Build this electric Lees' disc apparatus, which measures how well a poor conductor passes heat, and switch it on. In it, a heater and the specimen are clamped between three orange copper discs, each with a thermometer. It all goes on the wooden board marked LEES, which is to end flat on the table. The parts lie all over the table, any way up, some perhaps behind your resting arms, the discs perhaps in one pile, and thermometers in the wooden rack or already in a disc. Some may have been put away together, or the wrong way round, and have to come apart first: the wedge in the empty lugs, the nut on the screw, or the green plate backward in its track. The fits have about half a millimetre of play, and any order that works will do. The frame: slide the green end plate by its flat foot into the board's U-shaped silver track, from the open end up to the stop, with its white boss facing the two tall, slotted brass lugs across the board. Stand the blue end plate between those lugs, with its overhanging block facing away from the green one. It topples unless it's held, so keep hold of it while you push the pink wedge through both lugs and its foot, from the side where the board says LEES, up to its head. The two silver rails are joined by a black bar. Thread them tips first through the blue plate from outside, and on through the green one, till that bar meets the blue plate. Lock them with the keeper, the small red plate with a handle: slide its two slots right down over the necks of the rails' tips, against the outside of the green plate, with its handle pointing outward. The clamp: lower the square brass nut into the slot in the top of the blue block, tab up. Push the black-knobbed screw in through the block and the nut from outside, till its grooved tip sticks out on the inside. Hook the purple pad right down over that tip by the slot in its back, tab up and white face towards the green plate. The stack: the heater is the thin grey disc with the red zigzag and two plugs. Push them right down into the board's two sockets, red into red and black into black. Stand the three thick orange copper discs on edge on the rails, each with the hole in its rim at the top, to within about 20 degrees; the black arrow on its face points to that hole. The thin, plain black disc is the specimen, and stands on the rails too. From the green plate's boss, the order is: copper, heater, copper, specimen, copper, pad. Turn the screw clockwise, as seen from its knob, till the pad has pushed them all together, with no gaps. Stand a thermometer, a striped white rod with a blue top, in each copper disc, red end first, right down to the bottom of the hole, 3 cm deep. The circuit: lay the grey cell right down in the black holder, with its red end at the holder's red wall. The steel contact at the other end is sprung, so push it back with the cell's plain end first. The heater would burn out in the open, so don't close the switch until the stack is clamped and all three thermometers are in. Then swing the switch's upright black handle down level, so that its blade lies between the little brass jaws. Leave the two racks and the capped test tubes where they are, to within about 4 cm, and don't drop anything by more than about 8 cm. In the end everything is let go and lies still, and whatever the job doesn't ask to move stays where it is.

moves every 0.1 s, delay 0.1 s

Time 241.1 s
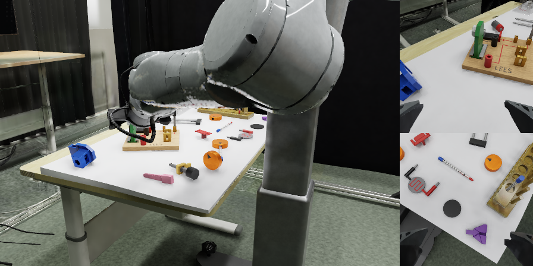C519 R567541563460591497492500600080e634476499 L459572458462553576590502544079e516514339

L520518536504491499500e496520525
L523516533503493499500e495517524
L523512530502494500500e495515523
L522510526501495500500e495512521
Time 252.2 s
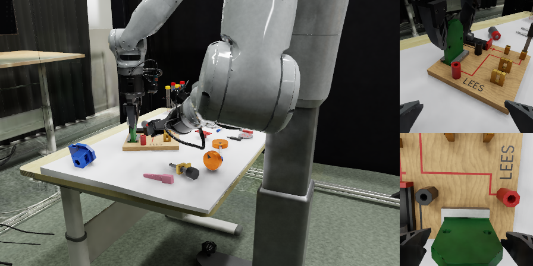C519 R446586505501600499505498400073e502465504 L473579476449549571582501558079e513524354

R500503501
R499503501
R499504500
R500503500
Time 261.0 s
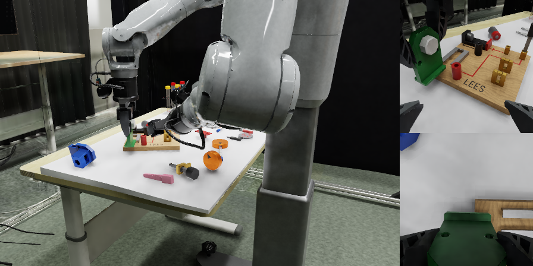C519 R447584488499600499493501600056e508478512 L473579476449549571582501558079e513524354

R500502505
R500502504e497491498
R500501503e496491498
R499499504
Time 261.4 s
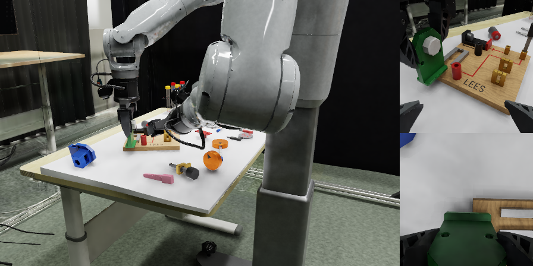C519 R447585489500600499494501600056e508477512 L473579476449549571582501558079e513524354

R499500502
hold
hold
R500502502
R500503503
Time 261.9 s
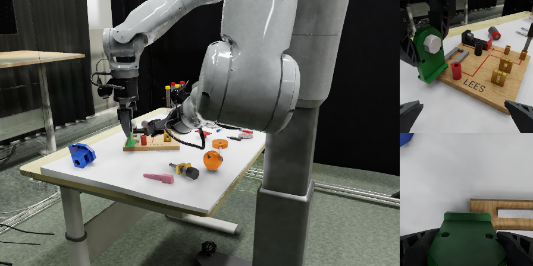C519 R447585489499600499493501600056e508476512 L473579476449549571582501558079e513524354

R501504503
R501504502500500499490
R501504503e494494492
R500504503e493493492
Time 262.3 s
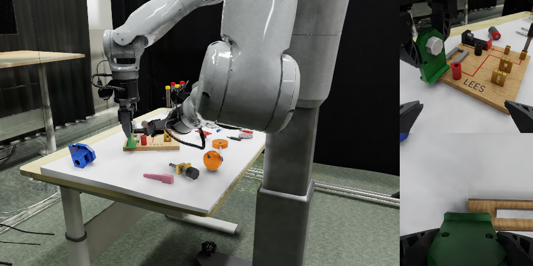C519 R447587489500600498494502600056e507476511 L473579476449549571582501558079e513524354

R498503506
R498502503
R500501503
R500501504
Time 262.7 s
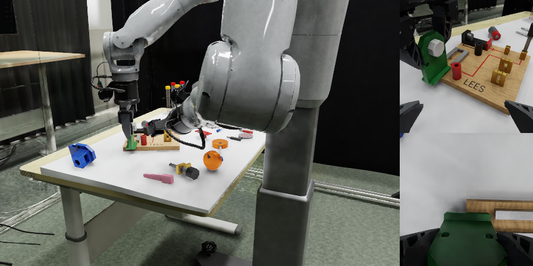C519 R447587490500600499493501600056e506475509 L473579476449549571582501558079e513524354

R500501505e496493496
R500501506e495492495
R499500506
R499500506
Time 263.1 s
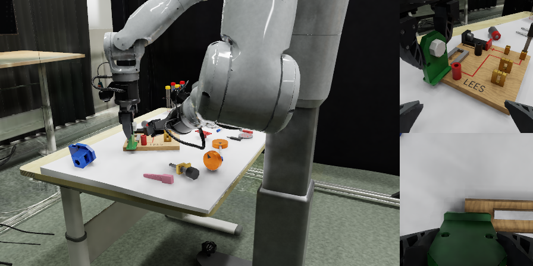C519 R447587491500600498493502600056e505473508 L473579476449549571582501558079e513524354

R499500506
R499500507
R500500507
R500500505e497494496
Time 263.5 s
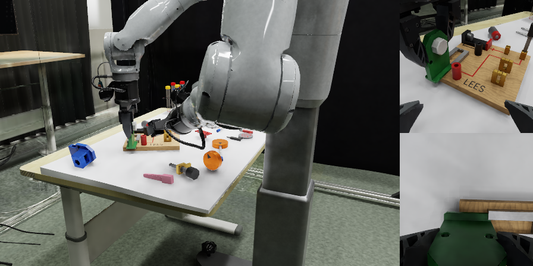C519 R447587493500600498494502600056e505473508 L473579476449549571582501558079e513524354

R500500503e496494495
R500500503
R500500502
hold
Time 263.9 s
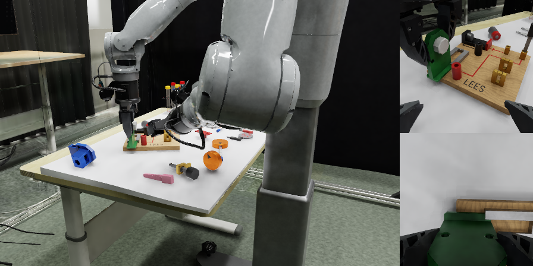C519 R447587493500600499493501600056e504472507 L473579476449549571582501558079e513524354

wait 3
R500500502
R500500504
R500500505
R500500505
R500500505
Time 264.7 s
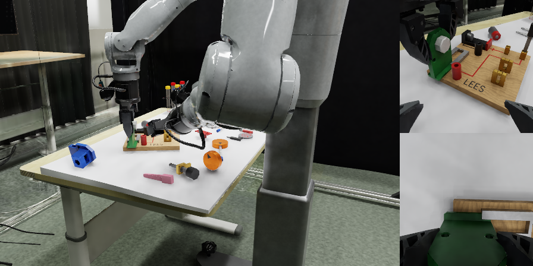C519 R447587495500600499493501600056e504471507 L473579476449549571582501558079e513524354

R500500505e497496495
R500500505e496495495
R500500506
R500500505
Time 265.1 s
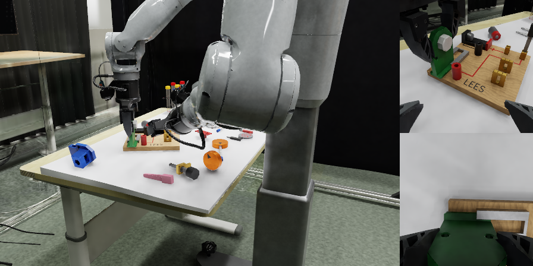C519 R447587496500600499493501600056e503470506 L473579476449549571582501558079e513524354

R500500505
R500500505
R500500505
R500500505e497497495
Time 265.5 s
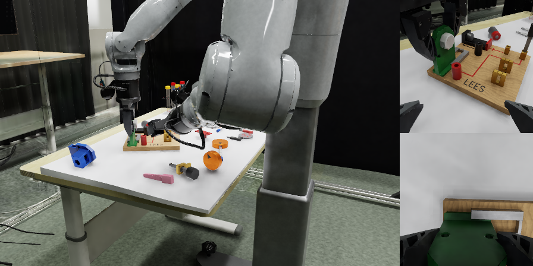C519 R446587497500600499493501600056e503470506 L473579476449549571582501558079e513524354

R500500506e497497495
R500500506
R500500505
R500500504
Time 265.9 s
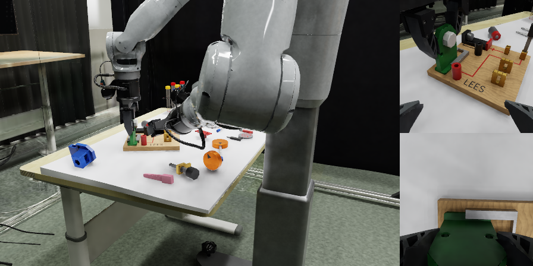C519 R446587499500600499493501600056e503469506 L473579476449549571582501558079e513524354

R500500505
R500500506
R500500505
R500500505e497498494
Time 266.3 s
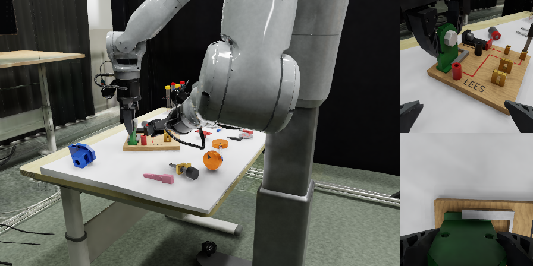C519 R446587500500600499493501600056e503469506 L473579476449549571582501558079e513524354

R500500505e497498494
R500500507
R500500506
R500500504
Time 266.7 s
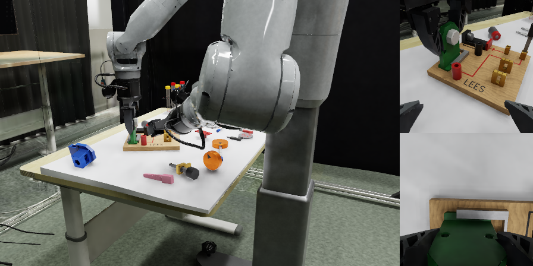C519 R446587502500600499493501600056e502469505 L473579476449549571582501558079e513524354

R500500504
R500500505
R500500506
R500500506e498500495
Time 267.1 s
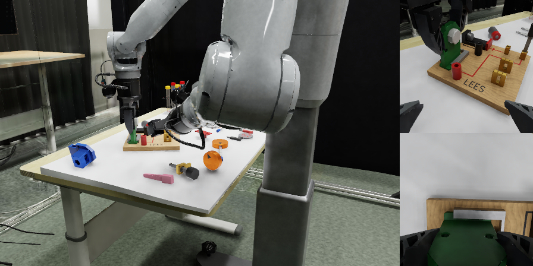C519 R446587503500600498494502600056e502469504 L473579476449549571582501558079e513524354

R500500506e498499495
R500500507
R500500506
R500500506
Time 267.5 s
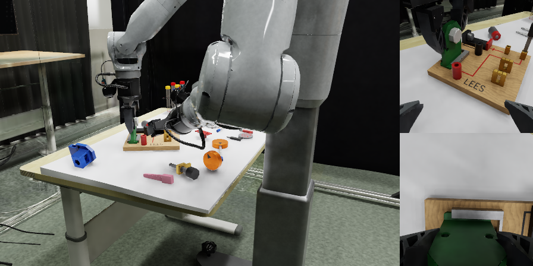C519 R446587504500600498493502600056e502468504 L473579476449549571582501558079e513524354

R500500506
R500500507
R500500508
R500500508
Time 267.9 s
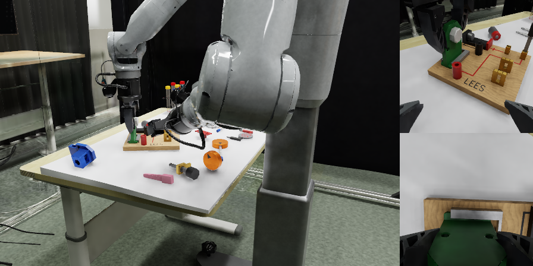C519 R446587504500600498493502600056e502469504 L473579476449549571582501558079e513524354

R500500506e499500497
R500500505e498500496
R500500500500500500490
hold
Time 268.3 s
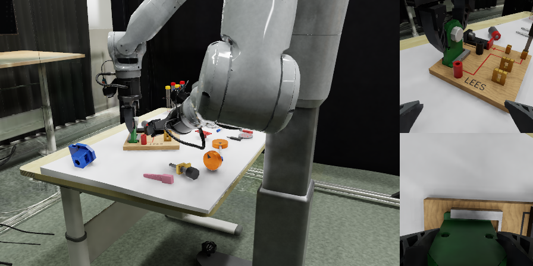C519 R446587505500600498494502600056e502468503 L473579476449549571582501558079e513524354

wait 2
R500500502
R500500504
R500500505501501499490
R500500506
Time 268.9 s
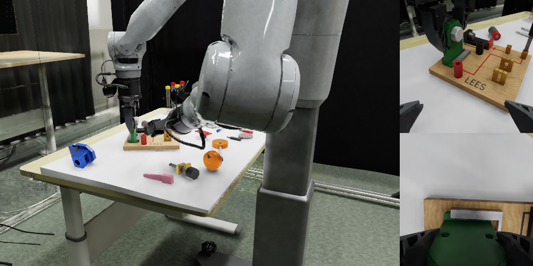C519 R446587505501600498494502600056e502469503 L473579476449549571582501558079e513524354

R500500506
R500500507
R500500508
R500500506
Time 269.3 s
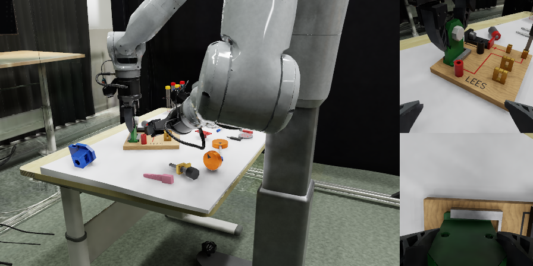C519 R446587506501600498494502600056e502469503 L473579476449549571582501558079e513524354

R501500505
R501500504
R501500504e499500496
R500500504e498500496
R501500504
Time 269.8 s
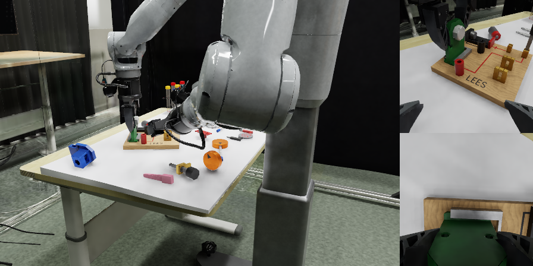C519 R446587507501600498495502600056e502469502 L473579476449549571582501558079e513524354

R501500503
R500500503
R500500503
R500500503
R500500503
R500500503
R500500503
R500500503
R500500503
R500500503
R500500502
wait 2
R501500500
R501500498
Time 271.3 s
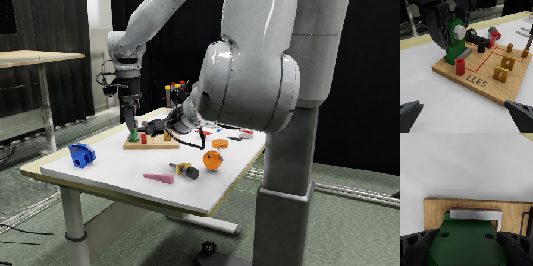C519 R446587507501600498494502600056e501469502 L473579476449549571582501558079e513524354

hold
hold
R500500498
R500500498
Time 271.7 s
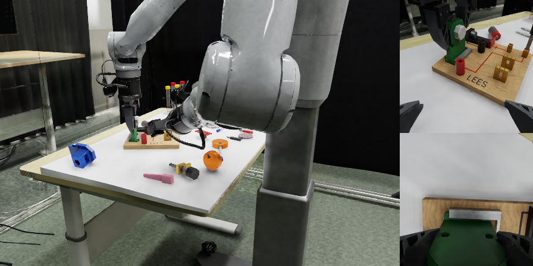C519 R446587507501600499494501600056e501469502 L473579476449549571582501558079e513524354

R500500498
R500500498
R500500497
R500500497
R500500498
R501500498
R501500498
R500500498
R500500498
R501500497500501499490
R501500497500502498490
R501500499
R500500500
R500500501
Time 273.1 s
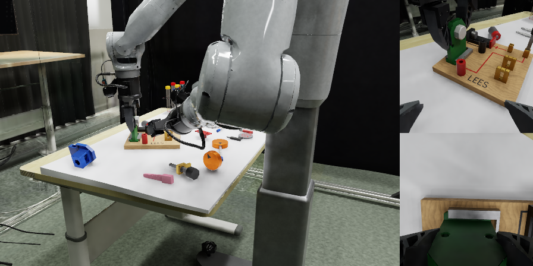C519 R446587507503600500496500600056e501470501 L473579476449549571582501558079e513524354

hold
R500500502
R500500503
R500500503e498500495
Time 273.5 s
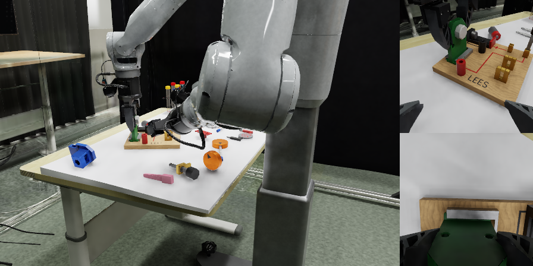C519 R446587508503600500496501600056e501470501 L473579476449549571582501558079e513524354

R500500503e498500495
R500500504
R500500504
R500500503
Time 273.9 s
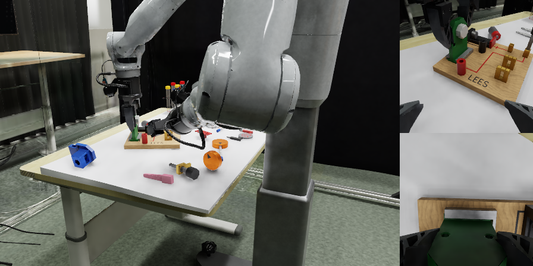C519 R446587509503600499496501600056e501470500 L473579476449549571582501558079e513524354

R500500502
R500500502
R500500502
R500500502
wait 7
R500500500500500500515
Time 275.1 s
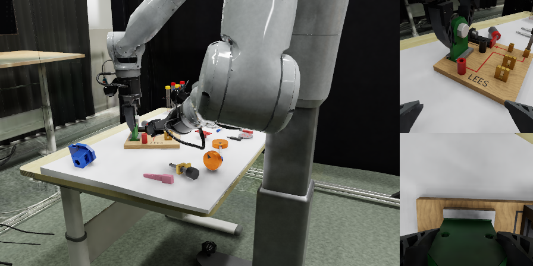C519 R446587510503600499496501600056e501470501 L473579476449549571582501558079e513524354

R500500500500500500515
R500496500500500500513
R499492498
R499487498
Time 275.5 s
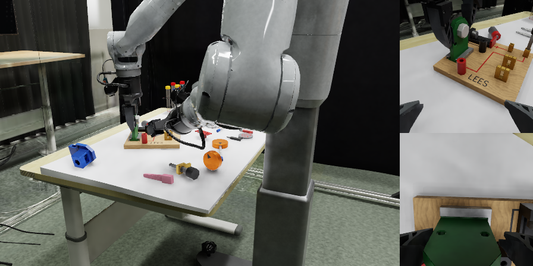C519 R446586511503600500496500600069e501468501 L473579476449549571582501558079e513524354

R499485497
R498480496
R498477496
R497484497
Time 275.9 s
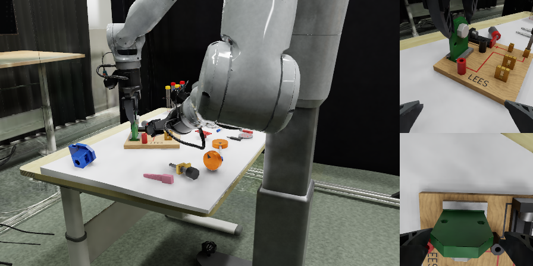C519 R446579511503600500496500600069e501463502 L473579476449549571582501558079e513524354

R498493497e498493496
R500500496e498498495
R500500497
R499500496
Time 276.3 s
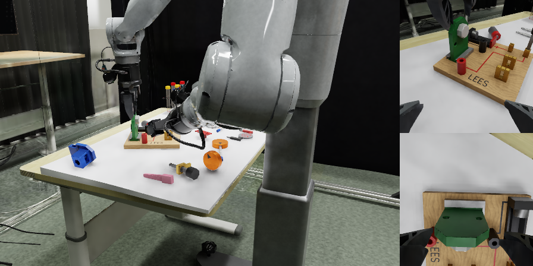C519 R446577511503600500496500600069e500460501 L473579476449549571582501558079e513524354

R499500496
R499500496
R499500496
R499500496
R499500496
R499500496
R500500497
R500500498
hold
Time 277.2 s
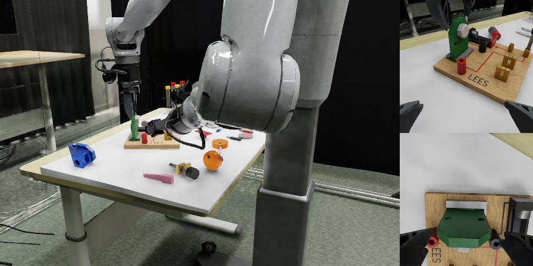C519 R446577510503600500496500600069e500459501 L473579476449549571582501558079e513524354

hold
L491502498500498498500e498500500
L469508491498493495500e495501504
L440512482496486493500e491502508
L420512474497480490500e487503512
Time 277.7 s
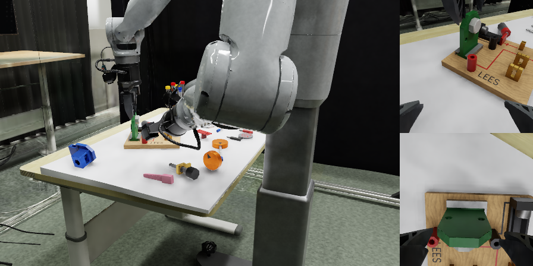C519 R446577510503600500496501600069e500459501 L463583472447555564576497565079e511524355

L414508470499478487500e485502513
L418503469501478485500e484502514
L430497472503480485500e486501513
L447494479504484488500e489501511
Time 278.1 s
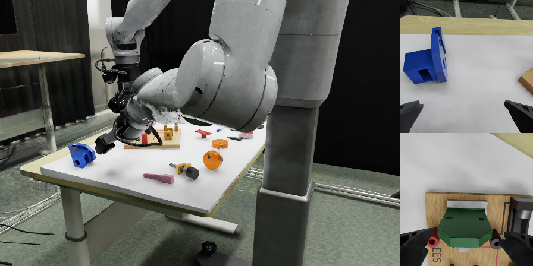C519 R446577510503600499496501600069e500459501 L433586461444568549551482584079e506525360

L466494487504490493500e493500507
L485497495502496498500e497500502
L497500498
hold
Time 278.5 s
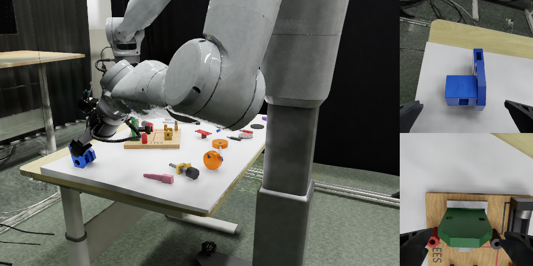C519 R446577510503600499496501600069e500459501 L424584457444569546542476587079e504525362

hold
hold
L496505505500501500485
L493511509500501500485
L490512509500500500491
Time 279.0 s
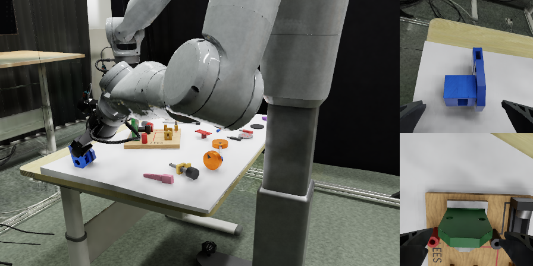C519 R446577510503600499496501600069e500459501 L423586459445569546543476587066e503525364

L491510508
L492508506
L494507505
L495506504
